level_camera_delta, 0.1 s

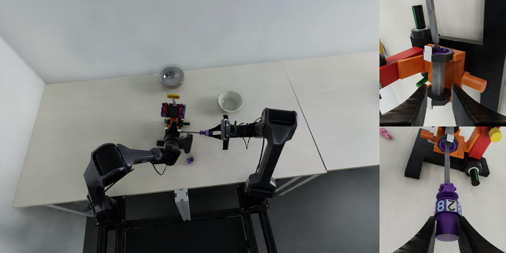R 94 940 467, -85 50 18, 5 -26 96, 22. L -99 913 452, -9 69 72, -21 69 -69, 25. Camera 998, -1 88 47, 100 1 0

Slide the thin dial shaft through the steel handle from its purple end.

R500500500500500500478 L502500500500501499499
